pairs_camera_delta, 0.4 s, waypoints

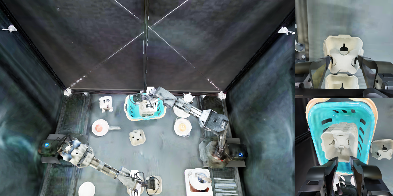R 5 35 1147, -25 29 92, 8 96 -28, 23. L -77 519 1091, -3 45 89, -6 -89 44, 57. Camera 1254, 2 -44 -90

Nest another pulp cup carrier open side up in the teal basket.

R: position x=+15 y=+67 z=-62 rotation rx=+6.5 ry=-24.4 rz=+15.1 grip=-1 | L: position x=-3 y=-106 z=-75 rotation rx=-6.8 ry=+19.7 rz=-7.5 grip=-36
